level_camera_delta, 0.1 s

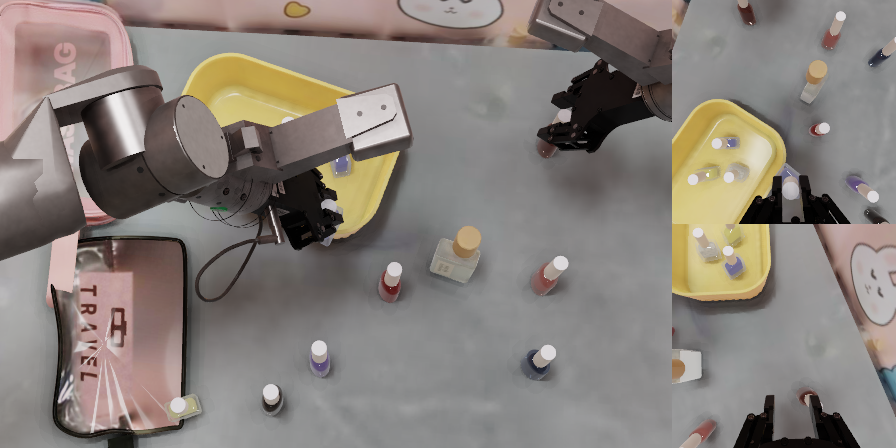R 223 832 371, -41 89 19, 41 0 91, 33. L -7 798 263, 46 88 12, 24 0 -97, 16. Camera 966, 0 95 30, 100 0 0

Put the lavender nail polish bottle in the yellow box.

R474490476500497499501 L475501530500499500490
